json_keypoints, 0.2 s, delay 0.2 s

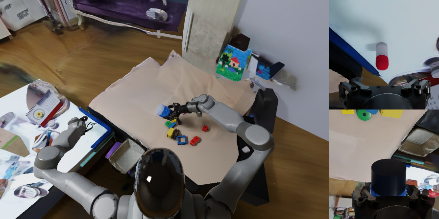R 584 6 252, 15 80 -58, -98 19 1, 77. L 638 676 45, 61 42 -67, -52 85 6, 95. Camera -92 -14 1265, 57 2 -82, 3 -100 0
{"right": {"points": [566.0, -90.5, 321.2, 631.3, -3.2, 251.4, 536.2, 15.0, 252.4]}, "left": {"points": [565.5, 626.1, 126.0, 608.5, 725.2, 48.3, 668.5, 627.0, 41.7]}}

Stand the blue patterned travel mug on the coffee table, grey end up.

{"right": {"points": [565.8, -87.7, 322.7, 610.2, 4.1, 253.7, 555.7, 14.1, 254.3]}, "left": {"points": [566.5, 624.0, 126.8, 609.7, 723.1, 48.7, 669.8, 623.7, 42.5]}}
